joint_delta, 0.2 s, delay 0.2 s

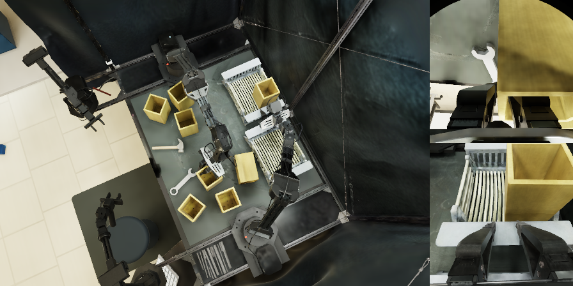R joints -42 27 7 79 35 -105, 289 38 100, -1 84 -54, 100 3 2, 30. L joints -1 49 -45 -33 82 -95, -122 -119 101, -55 -11 -83, 19 -98 0, 7. Camera -143 -323 1426, 10 22 -97, 91 -41 0

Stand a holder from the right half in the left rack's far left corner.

R507506506493498506499 L501496453504544472493
